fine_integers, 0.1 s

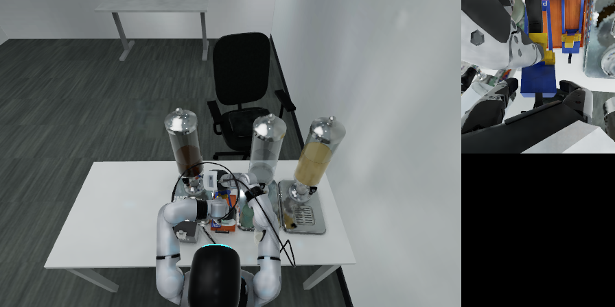R 430 15 219, 38 -36 -85, 25 93 -28, 61, tips 12 96 173, 9 177 179, -1 112 104, -22 117 102, -41 127 102. L 374 25 204, 93 25 -27, -25 -12 -96, 12, tips 13 118 160, 20 152 173, 17 112 102, 38 117 97, 57 126 94. Camera -128 -36 1108, 65 2 -76, 4 -100 0
42960,1502,21891,2558,26510,-4690,6068,1171,9593,17275,917,17731,17885,-120,11169,10422,-2194,11748,10199,-4102,12716,10186,37374,2456,20374,-15783,11529,-9324,1153,1319,11821,15968,1962,15159,17277,1703,11177,10183,3777,11685,9665,5708,12566,9352

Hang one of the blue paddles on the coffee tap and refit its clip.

42937,1505,21864,2556,26522,-4691,6825,1171,9622,17271,912,17688,17885,-120,11169,10422,-2194,11749,10198,-4102,12716,10186,37400,2478,20393,-15785,11511,-9328,0,1320,11780,15988,1964,15173,17284,1703,11177,10182,3776,11685,9664,5704,12568,9344
